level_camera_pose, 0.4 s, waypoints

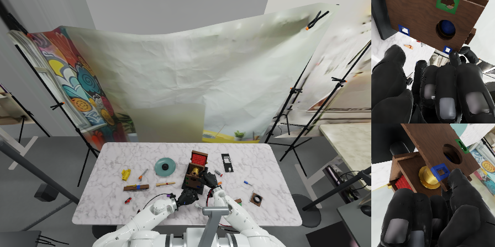R 98 1103 526, -94 19 28, -29 2 -96, 3, tips 30 -146 200, 34 -141 180, 12 -122 113, 25 -126 115, 25 -115 98. L 43 1163 436, 25 80 54, 85 -45 27, 30, tips -16 147 191, -4 177 195, -9 130 109, -4 127 98, 8 126 85. Camera 1320, 0 73 69, 100 -1 0
R525776382406519528471502404003t500500500i500500500m500500500r500500500l500500500 L511791359525580554585455527030t500500500i500500500m500500500r500500500l500500500

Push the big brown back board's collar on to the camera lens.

R526776384406519529471502404000i500499501
